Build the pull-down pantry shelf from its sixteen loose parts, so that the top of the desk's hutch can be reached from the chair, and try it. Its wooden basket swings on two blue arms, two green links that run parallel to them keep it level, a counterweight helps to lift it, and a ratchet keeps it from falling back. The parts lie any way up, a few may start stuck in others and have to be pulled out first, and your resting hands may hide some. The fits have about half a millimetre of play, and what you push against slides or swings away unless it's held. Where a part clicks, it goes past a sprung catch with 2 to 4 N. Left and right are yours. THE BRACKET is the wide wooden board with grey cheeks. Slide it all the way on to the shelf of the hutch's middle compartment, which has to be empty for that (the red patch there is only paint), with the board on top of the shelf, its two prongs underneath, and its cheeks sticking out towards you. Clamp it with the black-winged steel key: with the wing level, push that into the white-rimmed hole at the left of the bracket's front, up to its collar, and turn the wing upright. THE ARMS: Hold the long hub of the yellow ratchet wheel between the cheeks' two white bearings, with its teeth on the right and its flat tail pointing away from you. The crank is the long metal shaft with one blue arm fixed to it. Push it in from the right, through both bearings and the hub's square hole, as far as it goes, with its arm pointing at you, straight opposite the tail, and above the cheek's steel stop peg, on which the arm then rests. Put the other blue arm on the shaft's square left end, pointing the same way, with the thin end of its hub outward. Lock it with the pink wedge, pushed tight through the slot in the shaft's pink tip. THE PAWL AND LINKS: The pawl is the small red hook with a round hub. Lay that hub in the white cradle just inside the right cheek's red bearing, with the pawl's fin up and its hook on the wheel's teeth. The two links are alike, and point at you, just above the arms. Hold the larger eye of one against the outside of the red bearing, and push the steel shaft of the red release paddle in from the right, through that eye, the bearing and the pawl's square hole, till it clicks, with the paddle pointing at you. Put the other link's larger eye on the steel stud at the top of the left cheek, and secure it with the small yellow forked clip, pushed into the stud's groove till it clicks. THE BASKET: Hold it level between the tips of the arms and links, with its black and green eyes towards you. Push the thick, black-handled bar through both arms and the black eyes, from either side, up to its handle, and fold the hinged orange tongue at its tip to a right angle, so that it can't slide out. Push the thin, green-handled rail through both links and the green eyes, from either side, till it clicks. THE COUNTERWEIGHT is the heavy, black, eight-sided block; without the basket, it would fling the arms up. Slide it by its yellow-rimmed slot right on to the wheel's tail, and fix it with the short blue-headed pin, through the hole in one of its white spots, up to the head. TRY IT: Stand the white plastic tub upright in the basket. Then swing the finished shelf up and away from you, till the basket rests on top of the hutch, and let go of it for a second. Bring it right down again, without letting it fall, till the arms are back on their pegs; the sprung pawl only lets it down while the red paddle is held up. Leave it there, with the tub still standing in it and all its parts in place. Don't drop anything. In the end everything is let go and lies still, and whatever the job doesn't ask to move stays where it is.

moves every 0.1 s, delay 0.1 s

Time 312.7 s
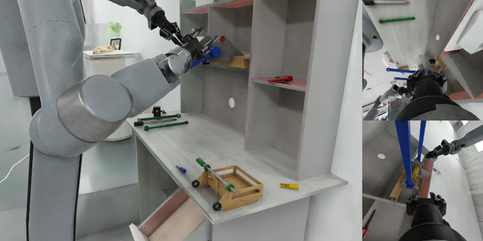C516 R525496499546463581440420497045e463530351 L505507555563561452577461550018e373426578

L488532518496490502500
L493516508497495500500e489515504
L492516509497494500500e487516504
L490521515497491500500
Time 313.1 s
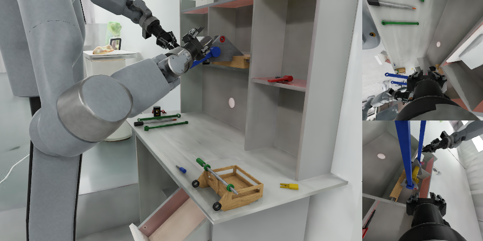C516 R525496499546463581440420497045e463530351 L502516561567560457571464561018e368432579

L486529518496491501500
L492517509497495501500
L492516511498495500500
L490520517497492499500
